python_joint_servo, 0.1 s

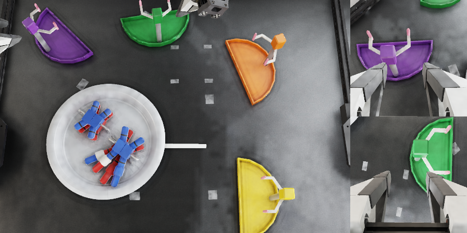R joints -40 18 -3 31 56 -65, 259 -7 170, -11 54 -84, 98 20 0, 37. L joints 71 -52 68 -38 34 55, 194 318 177, 52 -55 -65, -75 -66 -3, 37. Camera -160 2 802, 28 0 -96, 0 -100 0
right.servo_j([-0.696, 0.319, -0.051, 0.538, 0.974, -1.127])
right.gripper.move(0.037)
left.servo_j([1.231, -0.911, 1.194, -0.657, 0.592, 0.953])
left.gripper.move(0.037)

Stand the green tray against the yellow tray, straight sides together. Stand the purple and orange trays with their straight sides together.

right.servo_j([-0.703, 0.352, -0.073, 0.541, 0.956, -1.132])
right.gripper.move(0.038)
left.servo_j([1.311, -0.829, 1.215, -0.832, 0.564, 1.152])
left.gripper.move(0.038)
